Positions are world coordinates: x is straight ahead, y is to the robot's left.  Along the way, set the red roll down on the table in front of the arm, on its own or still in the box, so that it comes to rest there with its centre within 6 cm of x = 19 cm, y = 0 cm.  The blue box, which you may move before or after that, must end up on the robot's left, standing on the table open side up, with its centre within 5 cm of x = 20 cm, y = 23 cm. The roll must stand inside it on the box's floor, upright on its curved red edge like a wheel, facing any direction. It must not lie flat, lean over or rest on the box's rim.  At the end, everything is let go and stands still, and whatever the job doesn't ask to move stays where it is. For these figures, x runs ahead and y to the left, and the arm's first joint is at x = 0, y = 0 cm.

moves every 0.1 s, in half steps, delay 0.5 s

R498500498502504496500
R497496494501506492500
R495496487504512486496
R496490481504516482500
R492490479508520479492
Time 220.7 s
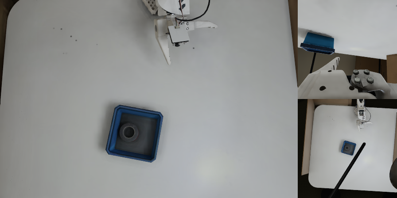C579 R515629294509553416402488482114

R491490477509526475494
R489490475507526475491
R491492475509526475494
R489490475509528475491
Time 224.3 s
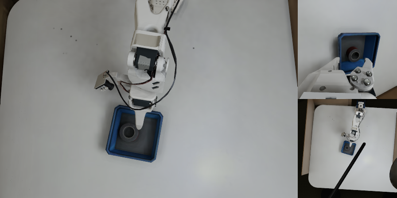C579 R495628266494595468514532594046

hold
hold
R499502494500500500493
R499504490504500498493
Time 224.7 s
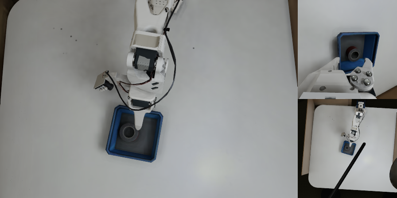C579 R495628266493595468515532593046

R499506490506500499495
R499508492
R498512496502500500500
R498510500
R500510500504500500500
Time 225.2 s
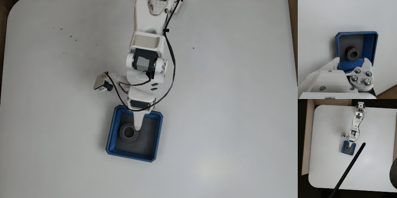C579 R494628265493595468516533593043

R500512500
R500510500
R500510502500500500495
R500514502502500500495
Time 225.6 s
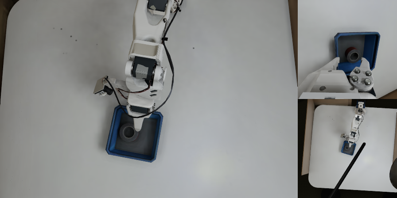C579 R494630264494596471516529594040

R500508502
R500508500
R500514502502500500500
R500512502
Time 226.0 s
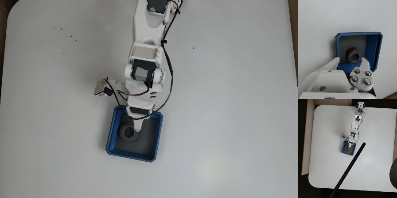C579 R494632264494596473516528595039

R500514502
R500520504504500498500
R501520506506500499500
R501524508508500499500
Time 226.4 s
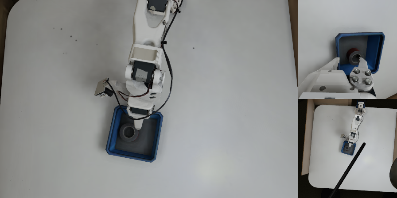C579 R494633264494596472516528595036

R501530508508500499500
R500500500500500500500
R500500500500500500500
hold
